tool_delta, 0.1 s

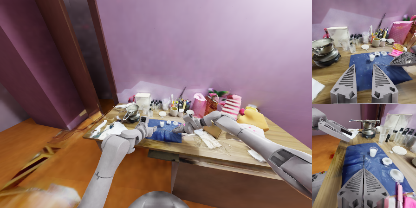R 150 580 546, -72 64 28, 36 0 93, 0. L -35 511 530, 26 54 80, 95 0 -30, 67. Base. Camera 615, 0 50 87, 100 0 0

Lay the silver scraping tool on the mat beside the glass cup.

R507502502500501500500 L500500500500500500501 B500500500
